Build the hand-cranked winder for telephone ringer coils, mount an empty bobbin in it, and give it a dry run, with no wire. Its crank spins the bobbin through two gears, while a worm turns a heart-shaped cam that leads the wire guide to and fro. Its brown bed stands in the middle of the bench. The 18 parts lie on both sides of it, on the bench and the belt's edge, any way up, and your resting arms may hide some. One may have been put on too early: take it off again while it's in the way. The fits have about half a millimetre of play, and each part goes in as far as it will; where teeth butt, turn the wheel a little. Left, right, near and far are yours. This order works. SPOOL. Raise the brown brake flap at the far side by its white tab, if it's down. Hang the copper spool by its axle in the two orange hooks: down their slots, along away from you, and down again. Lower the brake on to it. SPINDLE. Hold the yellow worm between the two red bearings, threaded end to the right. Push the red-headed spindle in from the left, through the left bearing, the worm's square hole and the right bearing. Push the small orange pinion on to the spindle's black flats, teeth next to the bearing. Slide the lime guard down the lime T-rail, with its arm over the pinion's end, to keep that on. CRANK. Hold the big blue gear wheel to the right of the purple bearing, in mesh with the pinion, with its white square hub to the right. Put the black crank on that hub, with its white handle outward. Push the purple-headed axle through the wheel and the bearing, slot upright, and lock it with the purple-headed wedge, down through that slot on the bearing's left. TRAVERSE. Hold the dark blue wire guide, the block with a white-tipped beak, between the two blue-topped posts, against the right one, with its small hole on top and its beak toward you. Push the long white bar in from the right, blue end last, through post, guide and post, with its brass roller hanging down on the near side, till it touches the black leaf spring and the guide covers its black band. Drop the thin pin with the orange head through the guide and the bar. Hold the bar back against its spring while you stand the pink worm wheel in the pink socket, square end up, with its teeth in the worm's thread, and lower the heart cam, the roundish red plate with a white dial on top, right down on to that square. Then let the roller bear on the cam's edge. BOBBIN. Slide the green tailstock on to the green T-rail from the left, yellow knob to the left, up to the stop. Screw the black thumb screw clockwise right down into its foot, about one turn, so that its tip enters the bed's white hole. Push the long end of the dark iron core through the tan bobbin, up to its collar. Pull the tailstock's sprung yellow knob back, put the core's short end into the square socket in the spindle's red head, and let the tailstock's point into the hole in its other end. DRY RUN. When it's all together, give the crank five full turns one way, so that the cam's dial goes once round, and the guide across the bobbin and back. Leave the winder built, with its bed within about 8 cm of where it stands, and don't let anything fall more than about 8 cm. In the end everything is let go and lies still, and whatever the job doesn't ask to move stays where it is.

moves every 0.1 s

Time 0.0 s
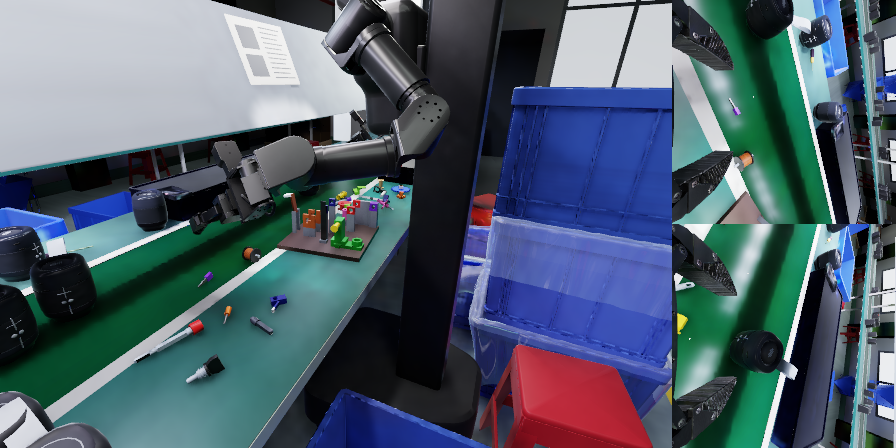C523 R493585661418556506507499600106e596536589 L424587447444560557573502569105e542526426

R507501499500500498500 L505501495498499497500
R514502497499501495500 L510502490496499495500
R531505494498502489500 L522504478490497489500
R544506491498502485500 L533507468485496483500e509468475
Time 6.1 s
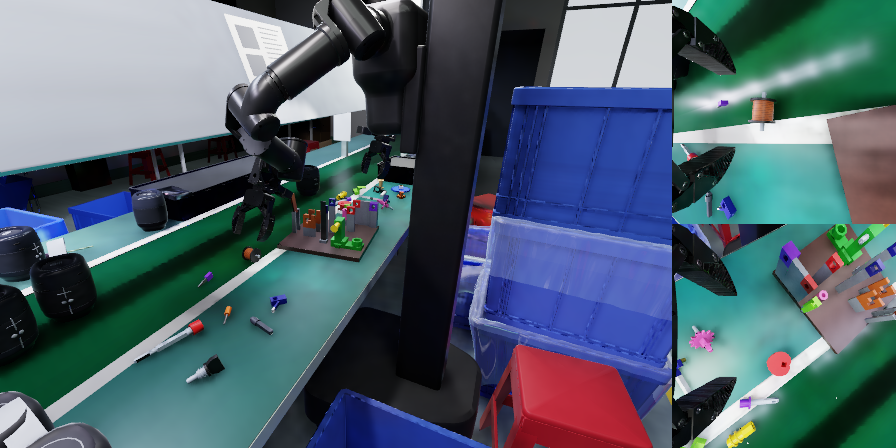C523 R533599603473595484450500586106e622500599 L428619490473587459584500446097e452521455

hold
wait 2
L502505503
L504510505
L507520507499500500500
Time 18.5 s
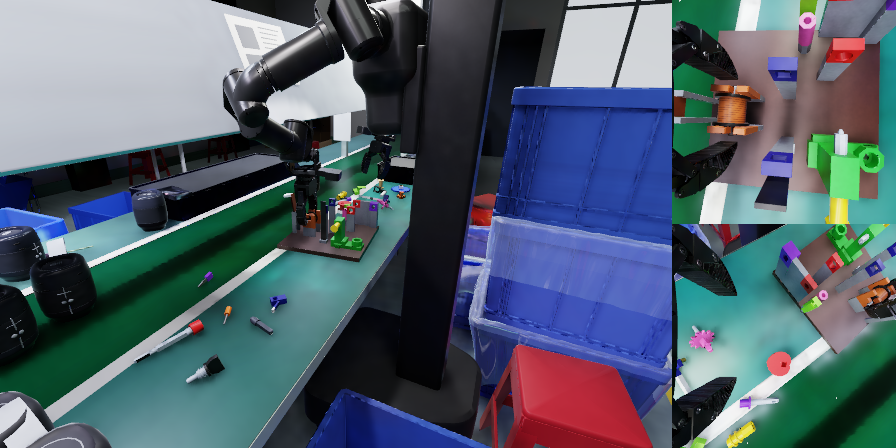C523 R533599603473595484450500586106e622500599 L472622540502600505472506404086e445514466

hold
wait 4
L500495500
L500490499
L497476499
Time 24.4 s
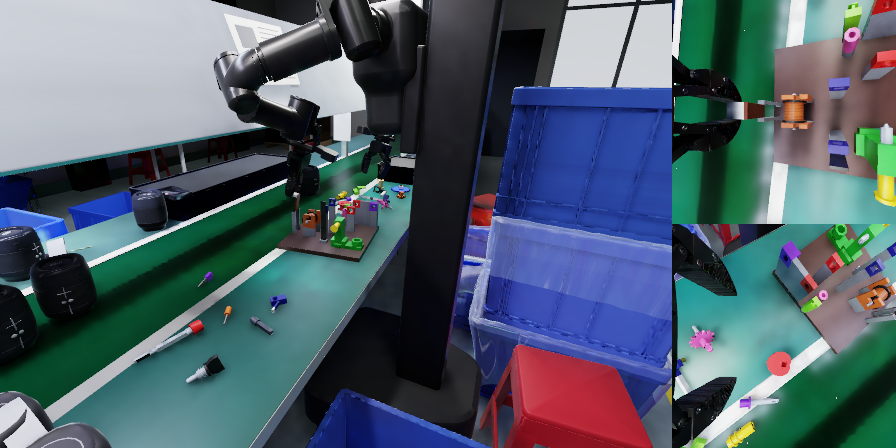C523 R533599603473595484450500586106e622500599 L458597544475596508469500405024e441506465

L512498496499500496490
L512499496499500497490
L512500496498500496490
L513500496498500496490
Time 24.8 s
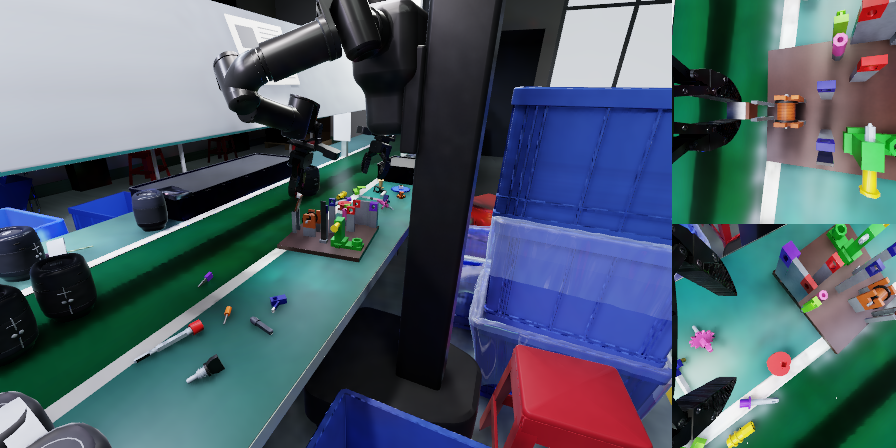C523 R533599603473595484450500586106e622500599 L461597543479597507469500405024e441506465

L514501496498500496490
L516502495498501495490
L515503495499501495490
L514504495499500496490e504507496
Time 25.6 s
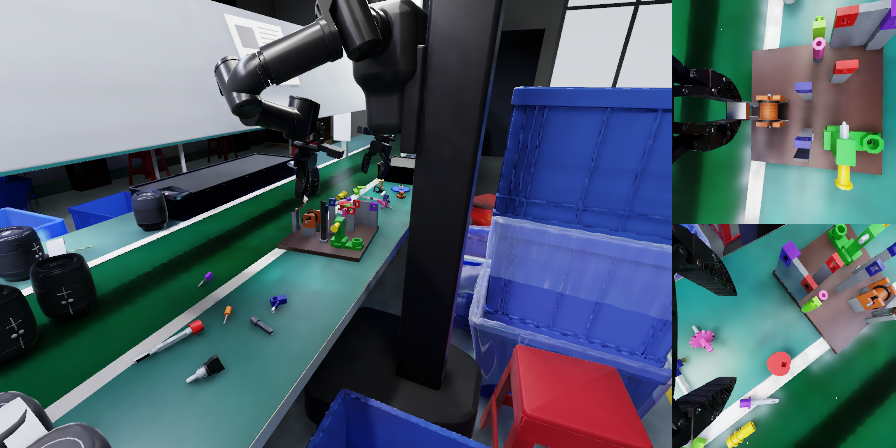C523 R533599603473595484450500586106e622500599 L468599541487599504469500405024e443508464

L514508495498500495490
L514509495498500495490
L512508496499500496490
L511508497499500496490
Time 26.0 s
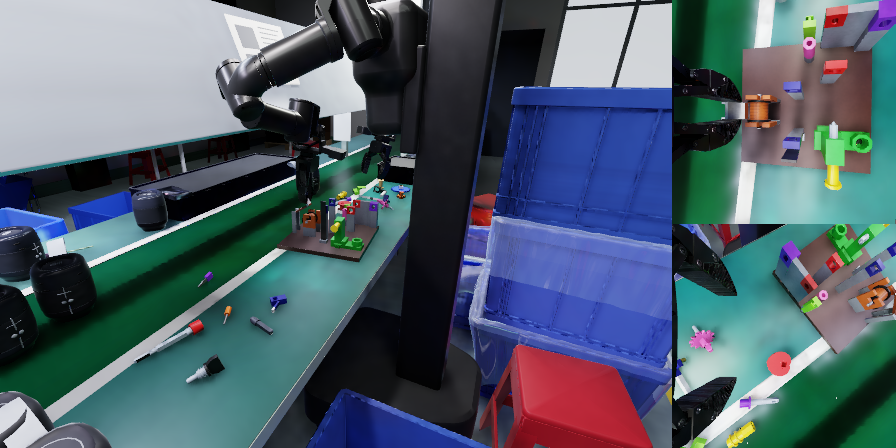C523 R533599603473595484450500586106e622500599 L471602540491600503469500405024e443510464

L511509497498500496490
L511509496498500496490
L511510497499501495490
L511511497499501495490
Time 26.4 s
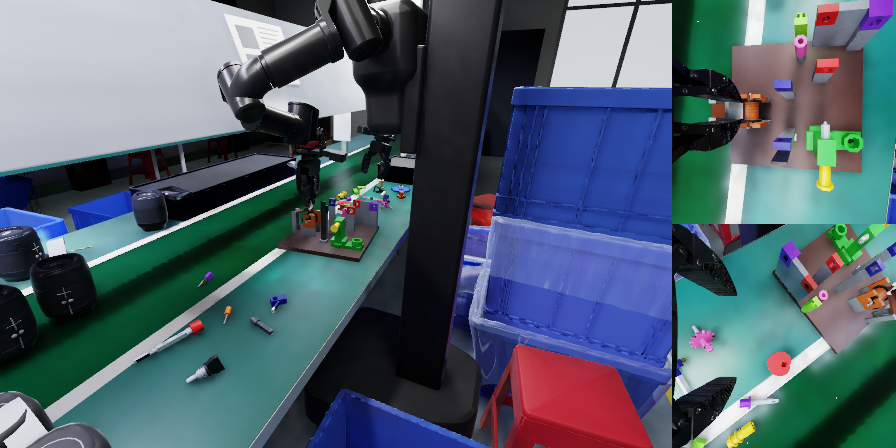C523 R533599603473595484450500586106e622500599 L474605539496600501468500405024e444511464

L509511497499500496490
L508510498499500496490
L506506498499500497490
L504503499
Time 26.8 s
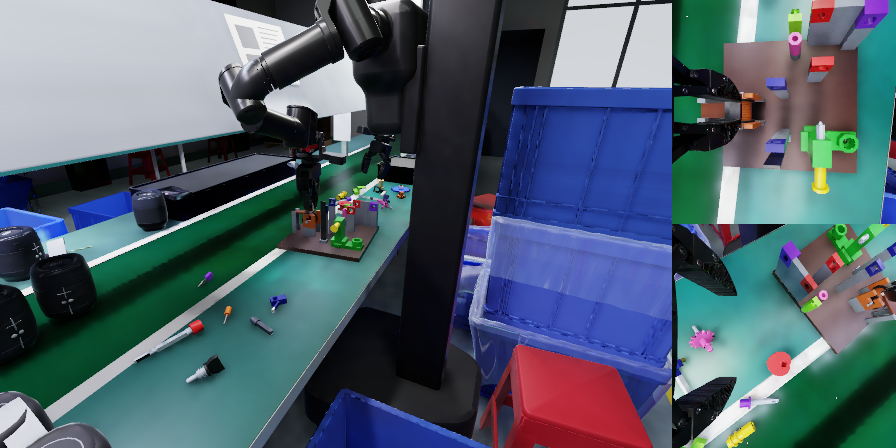C523 R533599603473595484450500586106e622500599 L475608539500600500468500405024e444512464

L504501499
L503501499
L503501499
L503501499
L503500499
L503500500
L503500500
L502500500
L502500500
L502500500
L502500500
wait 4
L502500500500500500514
L502500500500500500510
L501500500500500500508
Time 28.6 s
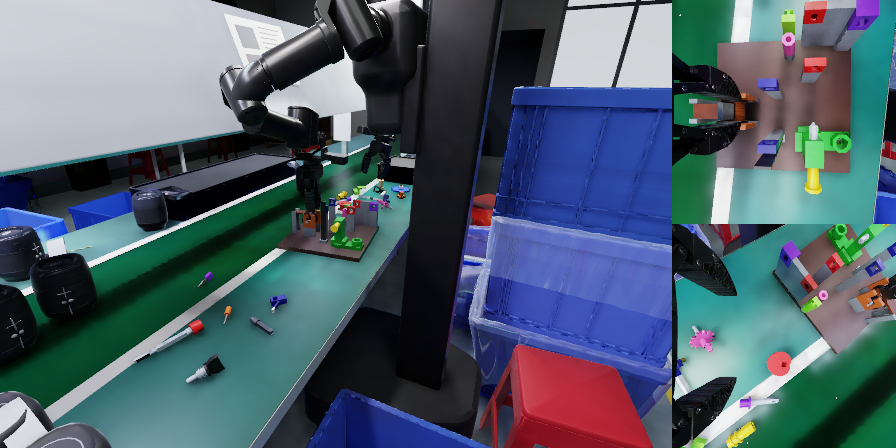C523 R533599603473595484450500586106e622500599 L478609538502600499468500405031e445512465

L494499501
L494499502
L495499501
L496499501
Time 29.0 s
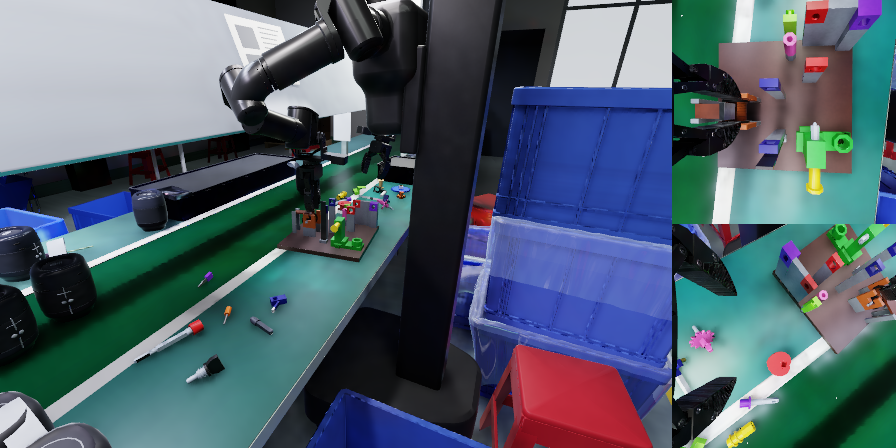C523 R533599603473595484450500586106e622500599 L477609538501600499468500405032e445512465

L497499501
hold
hold
hold
L499496500
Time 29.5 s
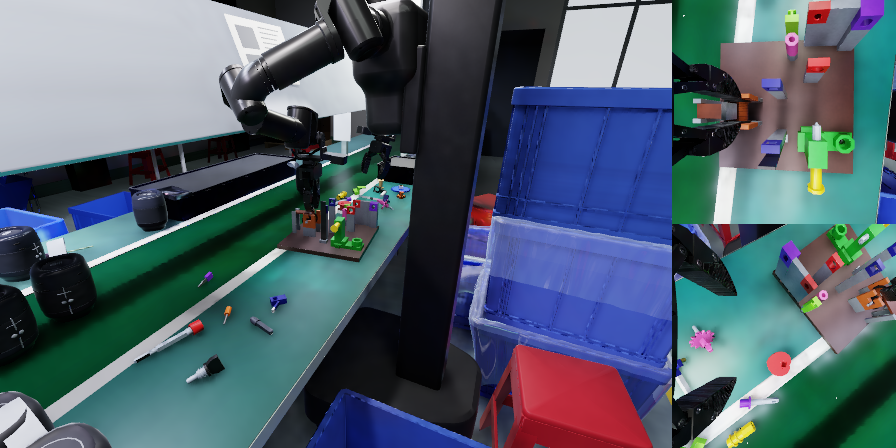C523 R533599603473595484450500586106e622500599 L476608538501600499469500405032e444512464

L499491500
L500484501
L501480501
L501484501
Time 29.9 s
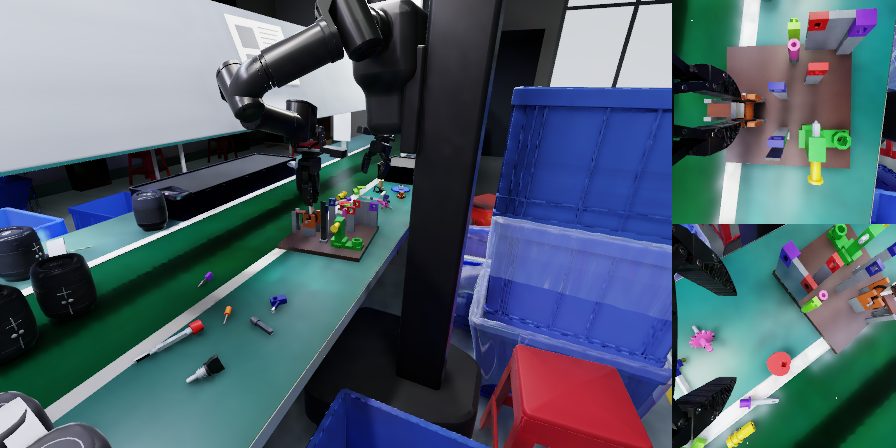C523 R533599603473595484450500586106e622500599 L476602538500600499469499405032e443510464

L501489501
L501495500
L501498500
hold
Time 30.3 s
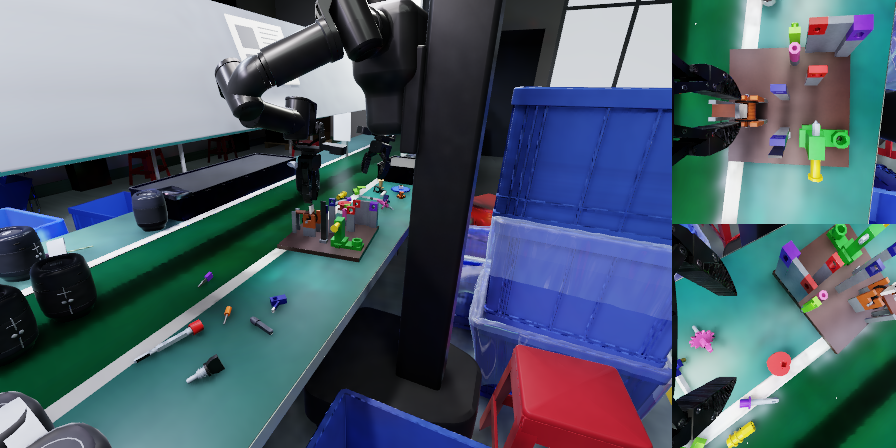C523 R533599603473595484450500586106e622500599 L476600538500600500469500405032e443509463

L502499500
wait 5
L500500500500500501467
L500500500500500501467
L501501500500501500477
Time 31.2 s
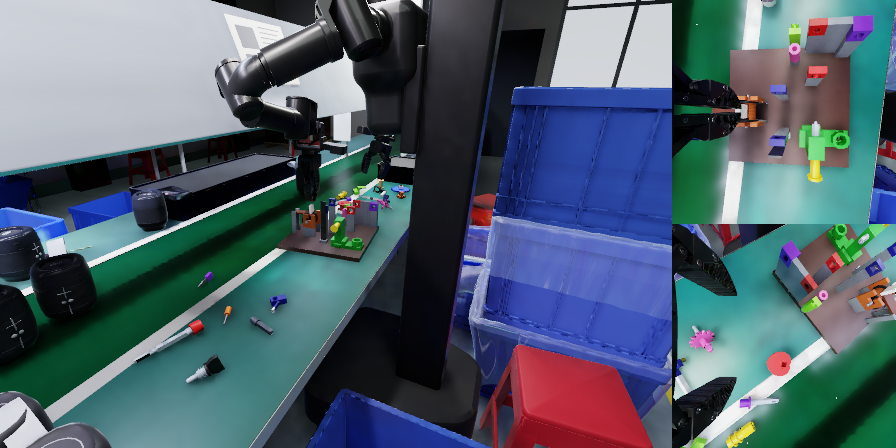C523 R533599603473595484450500586106e622500599 L476600539500600500469500405002e443509463

L501501499500501500495
hold
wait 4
L500501500
L500503500
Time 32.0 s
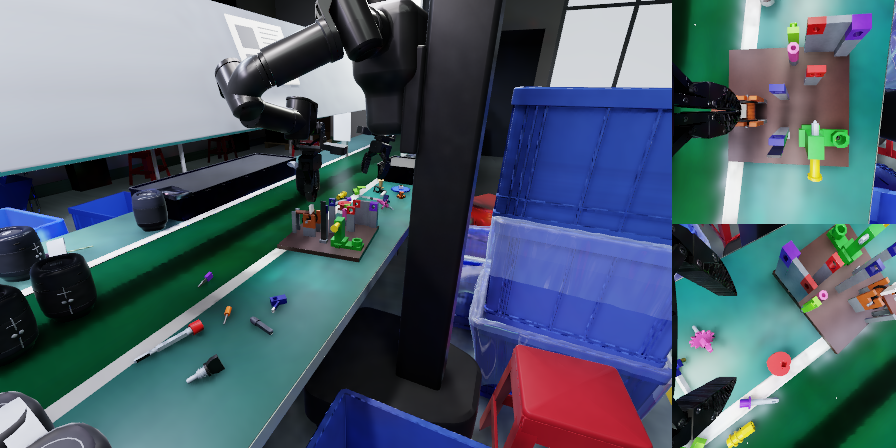C523 R533599603473595484450500586106e622500599 L476601538500600500468500405000e443509463

L500505500
L500507500
L502508499
L502508499
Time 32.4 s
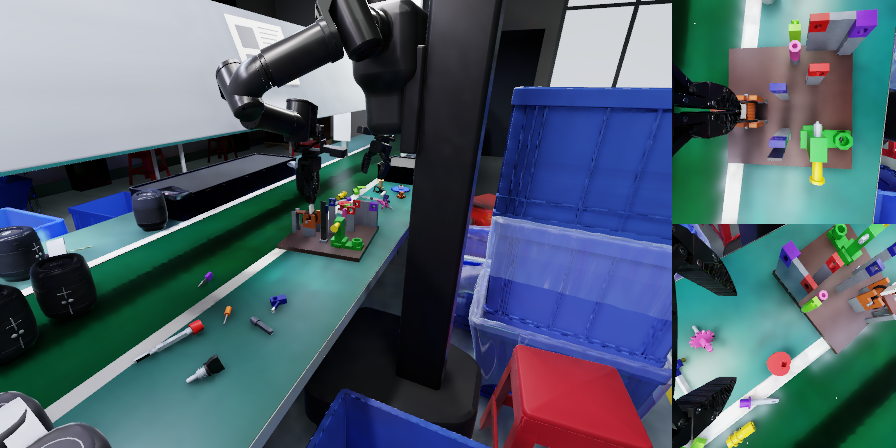C523 R533599603473595484450500586106e622500599 L475603539499600500468500405000e443510464

L502508499
L501508499
L502507499
L502506499
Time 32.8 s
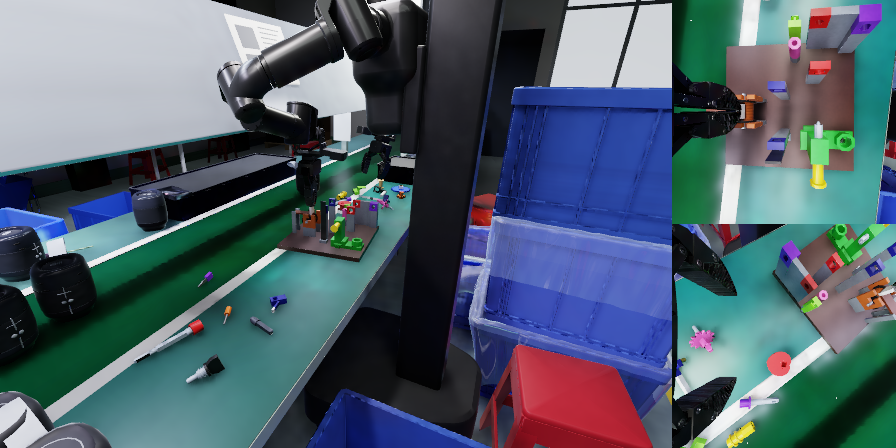C523 R533599603473595484450500586106e622500599 L475605539499600500468500405000e444511464

L502504499
L501502499
L501502499
L502502499
L501502499
L501502499
L501502499
L501502499
L501502499
L501502499
L501502499
L501502499
L501502499
L501495499500500500540
L501487499500500500540
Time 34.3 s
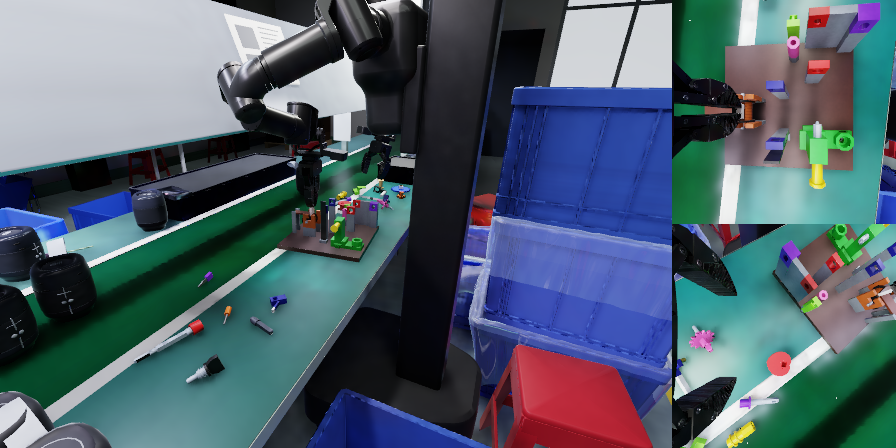C523 R533599603473595484450500586106e622500599 L476604538500600500468500405016e444511464

L501484500500500500536
L498484502501499500518
L499491501500499500507
L498496501
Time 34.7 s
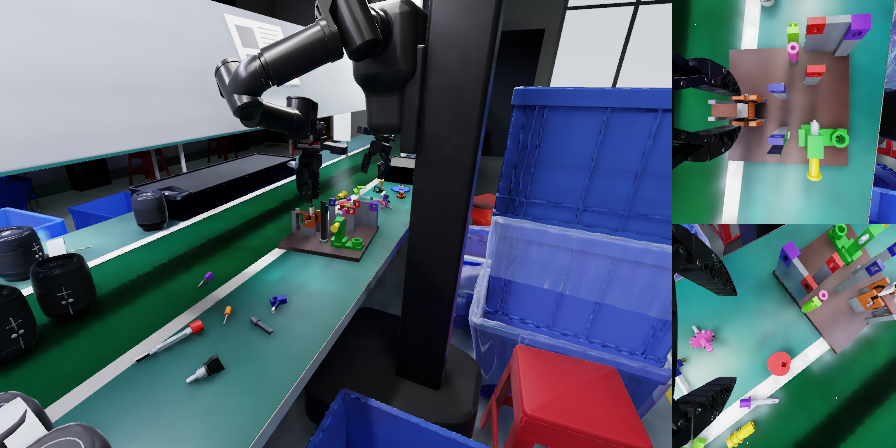C523 R533599603473595484450500586106e622500599 L476600538500600500468499405042e443509463

L499498501
L499498501
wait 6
L500500499501499499500e500499497
L500499497501495496500e499496492
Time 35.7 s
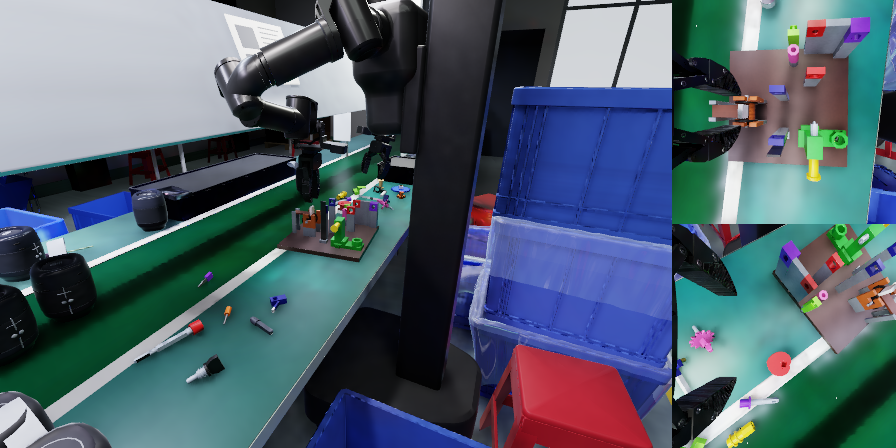C523 R533599603473595484450500586106e622500599 L476599538501600500470500405042e443508462

L498497494502489493500e498492485
L496494492504484491500e498488477
L493491489504479490500e498485471
L489489487504475490500e500483467
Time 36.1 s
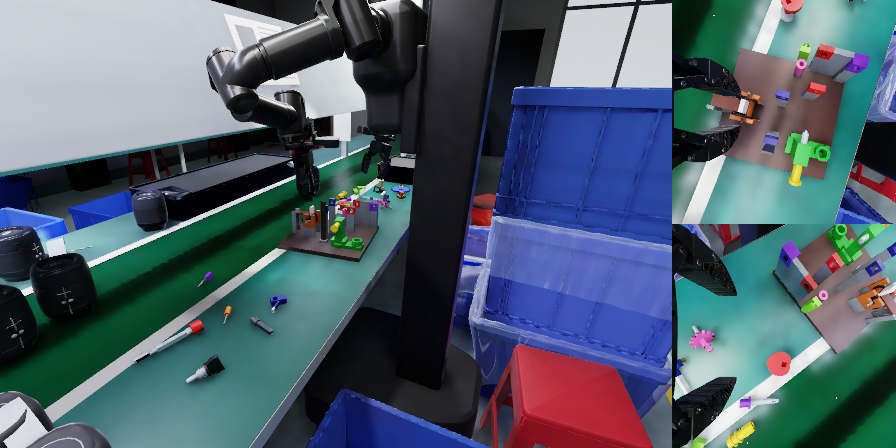C523 R533599603473595484450500586106e622500599 L475597535514599507497508400042e442503452

L484487487505471490500e503481463
L480486484505469491500e506479460
L475486480504467493500e509478459
L472486476504466495500e512478459
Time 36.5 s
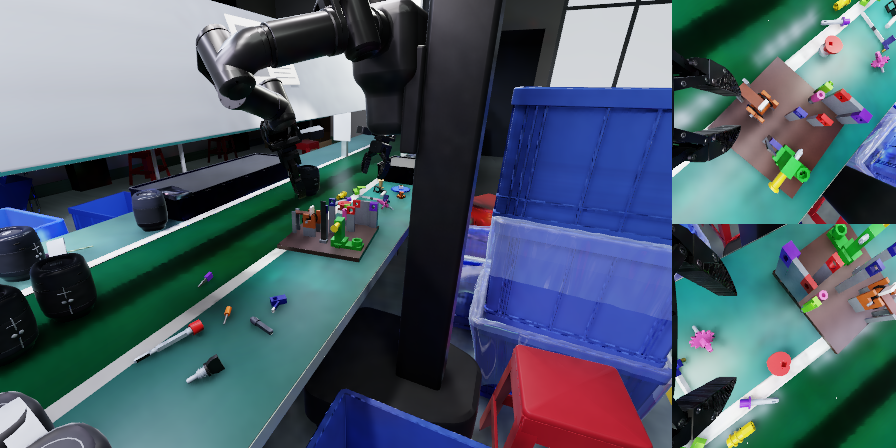C523 R533599603473595484450500586106e622500599 L466591528519595523544512411042e445495436

L470487472503467497500e516479460
L472489467501468499500e518481463
L475490465499470500500e519483467
L481492464498474500500e520485471
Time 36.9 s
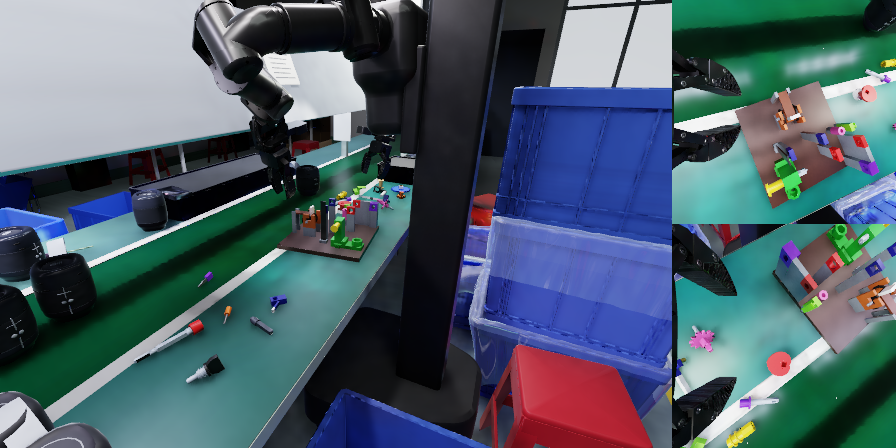C523 R533599603473595484450500586106e622500599 L455587514509595530579511440042e453488422

L484493466498478501500e519487475
L489494470498482501500e517489479
L494495477499487501500e514492485
L497497486499493500500e509496491
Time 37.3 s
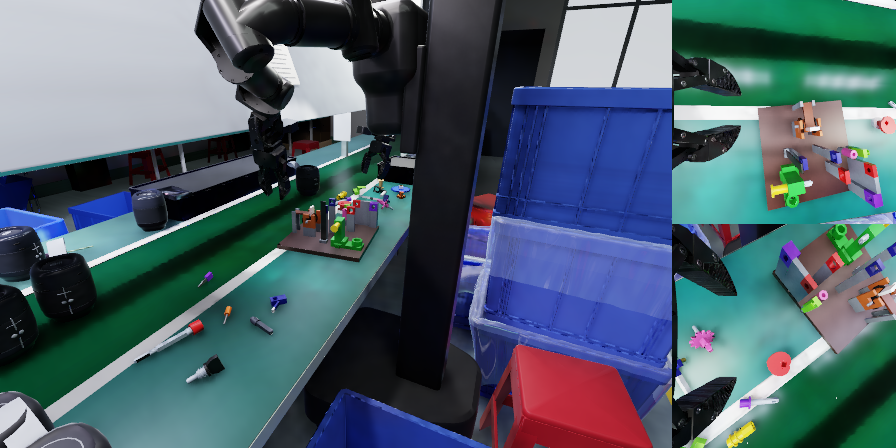C523 R533599603473595484450500586106e622500599 L451585503501596529591511459042e459484414

L499499494e503499497
hold
hold
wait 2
L502502500e499501501
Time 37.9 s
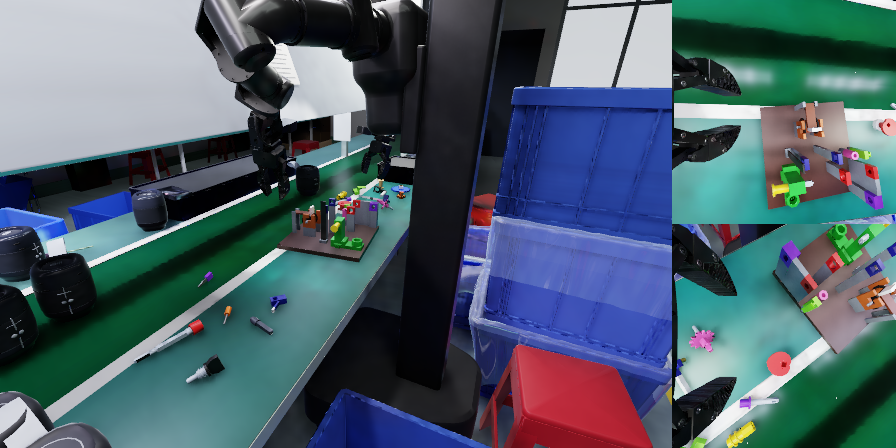C523 R533599603473595484450500586106e622500599 L451584502501596529591511460042e459484414

L506506503500499500500e497504504
L513511506501498499500e493508508
L522516509501498498500e491511511
L528520509500497497500e489516515
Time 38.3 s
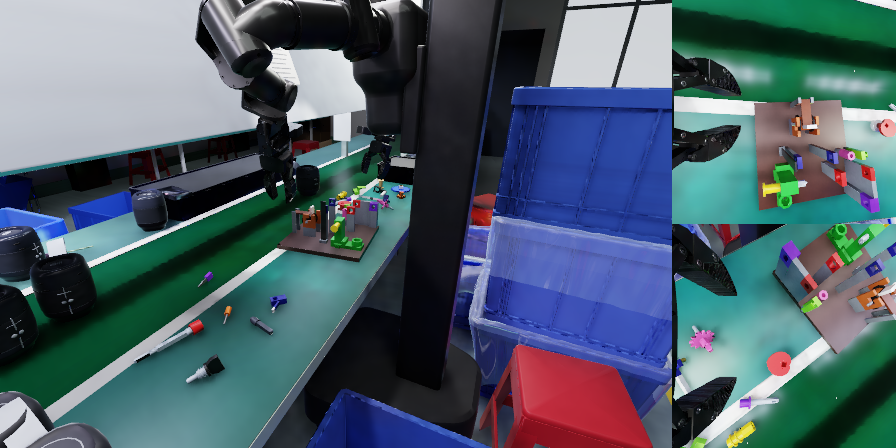C523 R533599603473595484450500586106e622500599 L457589505501595530593510464042e457487417

L534522508499497497500e489520517
L538523508499497497500e491524519
L543522507499498496500e493527520
L546520505498498496500e496529520
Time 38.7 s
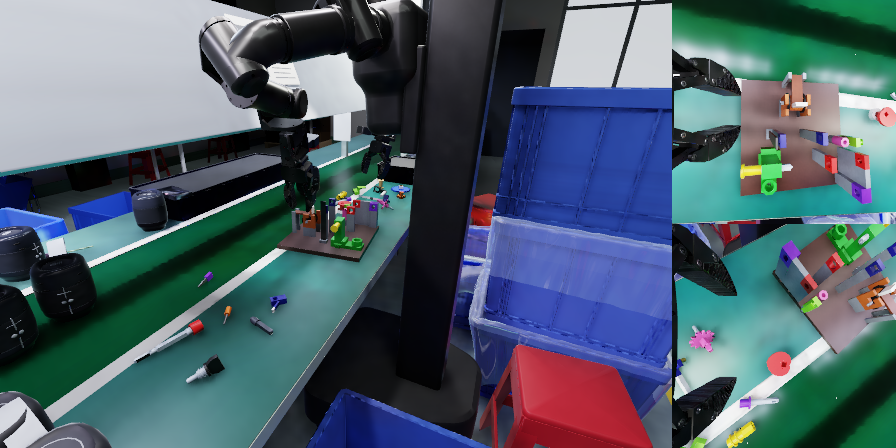C523 R533599603473595484450500586106e622500599 L472598508503596529594506468042e453496425

L548517503497498497500e498531521
L548513503498499497500e501531520
L546510503498500497500e505529516
L541507501498500497500e506526515
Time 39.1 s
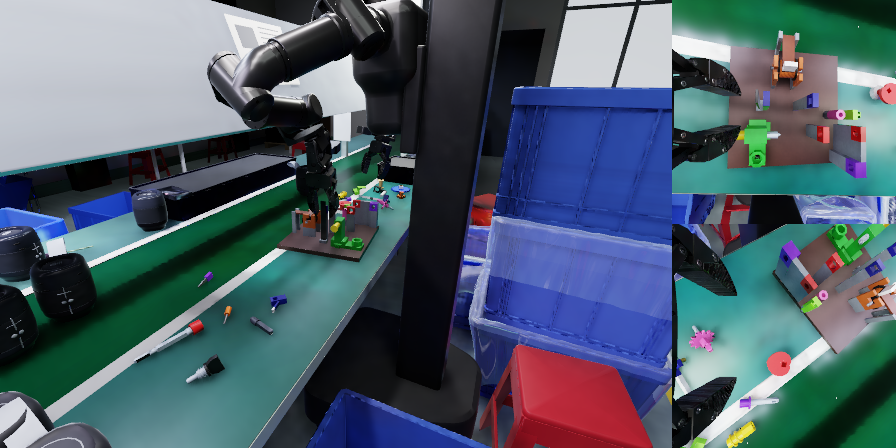C523 R533599603473595484450500586106e622500599 L491602510506597526595502469042e453508432

L535503502499501497500e507521511
L525502501e506516508
L516501501e504510505
L507501500e502504502
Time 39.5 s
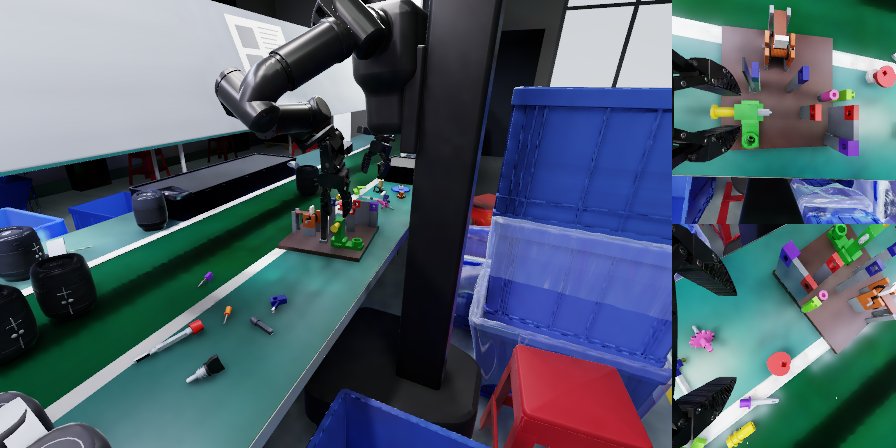C523 R533599603473595484450500586106e622500599 L500603510508597525595500468042e455514436

hold
hold
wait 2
L500506500
L500511500
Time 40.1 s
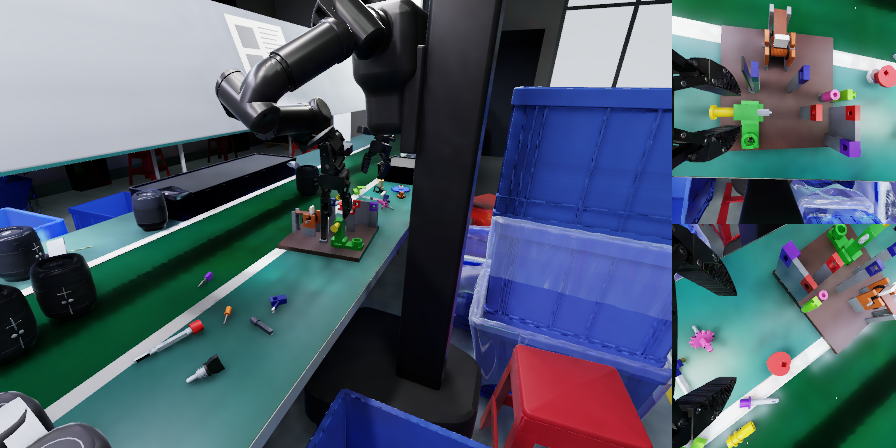C523 R533599603473595484450500586106e622500599 L499604510508597525595501468042e455514436

L502519500
L502524499
L502520498
L502513498
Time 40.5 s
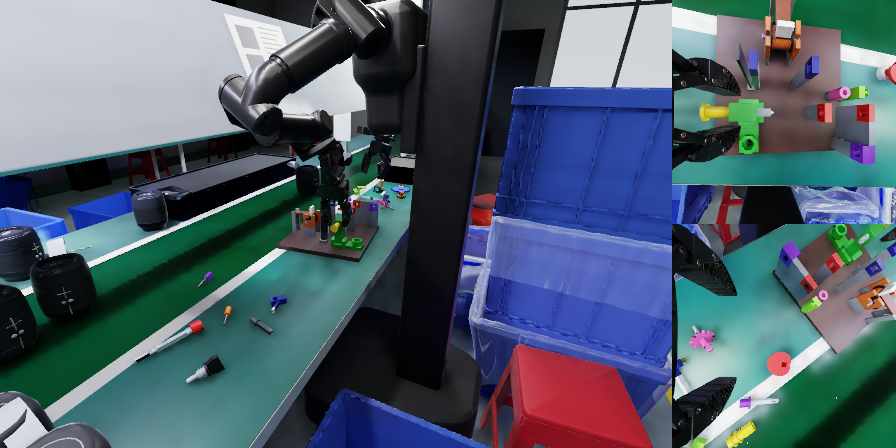C523 R533599603473595484450500586106e622500599 L499612510508597525595501468042e456516436

L502506500
L502502500
hold
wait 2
L501506501
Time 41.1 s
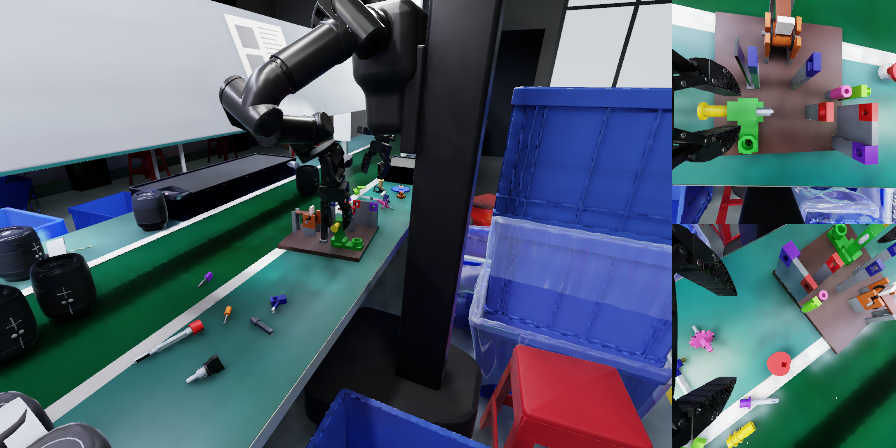C523 R533599603473595484450500586106e622500599 L500613510508597525595501468042e456517437

L502512502
L503518503
L503522504
L502518503
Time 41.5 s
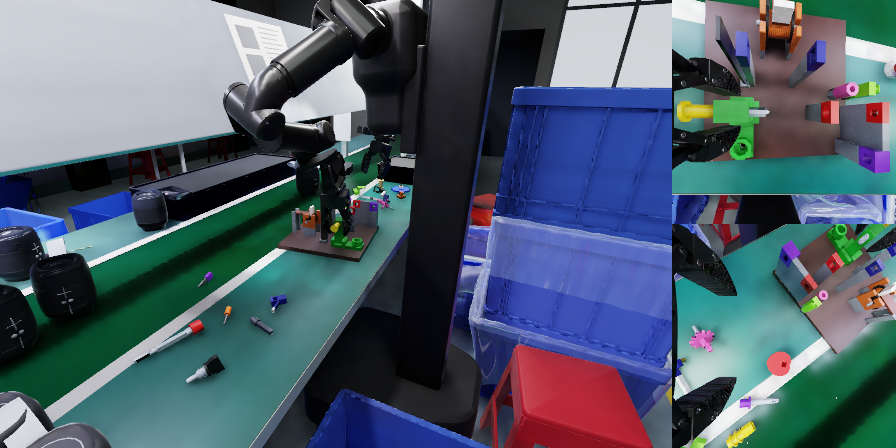C523 R533599603473595484450500586106e622500599 L500620512508597525595501468042e457519439

L502512501
L502506501
L501502500
hold
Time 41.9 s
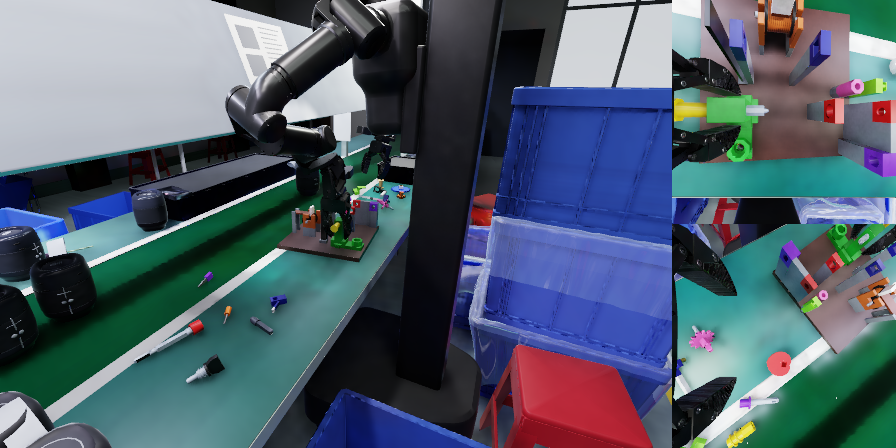C523 R533599603473595484450500586106e622500599 L501623512508597525595500468042e458520441

hold
L500500500500500499460
L500500500500500499460
L498500500500500500467
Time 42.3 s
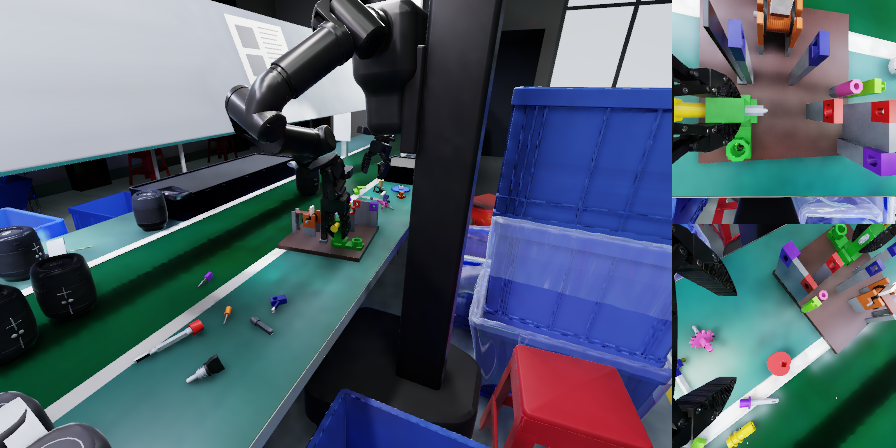C523 R533599603473595484450500586106e622500599 L501623513509596525595500468026e458520441

L500500499499500500475
L500500499499500500475
L500500500500500500475
hold
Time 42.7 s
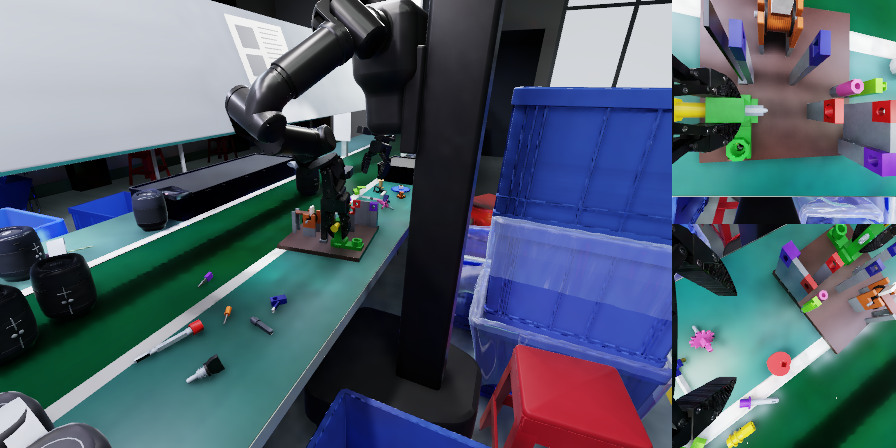C523 R533599603473595484450500586106e622500599 L501623512509597524595500468026e458520440

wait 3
L499500497
L498499494
L498499493
L498499494
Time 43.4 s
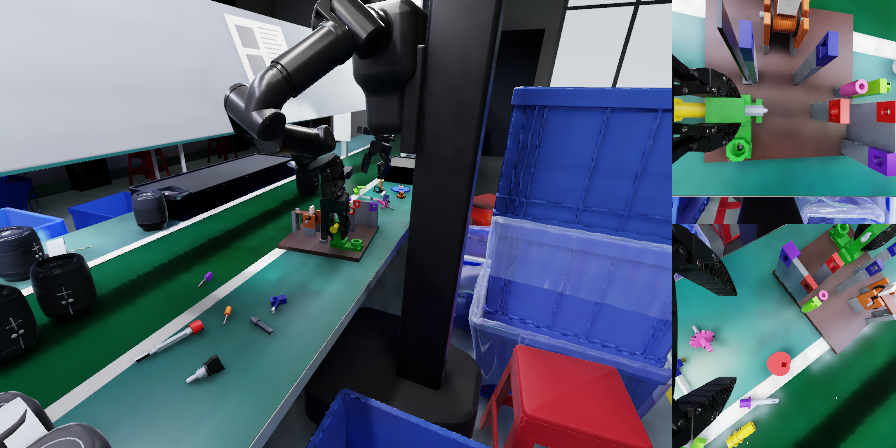C523 R533599603473595484450500586106e622500599 L500623510508597524595500468026e458519439

L499499497
hold
hold
hold
L499499496
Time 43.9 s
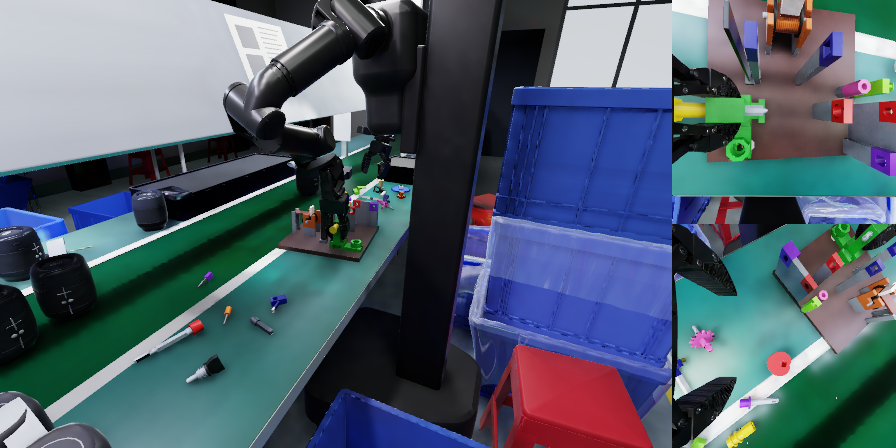C523 R533599603473595484450500586106e622500599 L500623509508597524595500468026e457518438

L498500492
L496500487
L495499484
L494499482
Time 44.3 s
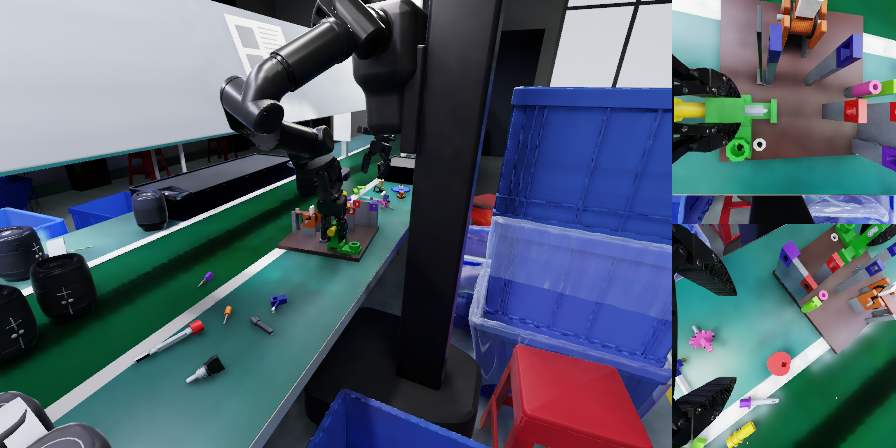C523 R533599603473595484450500586106e622500599 L498623504508597524595500468026e457515433

L494499483
L496498488
L497497492
L499497497
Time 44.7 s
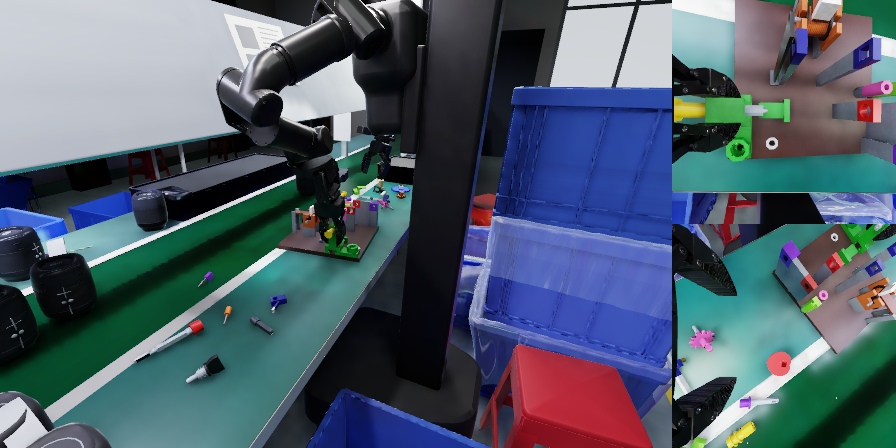C523 R533599603473595484450500586106e622500599 L496622499508597524595500468026e458511429

hold
hold
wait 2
L498494497
L497489493
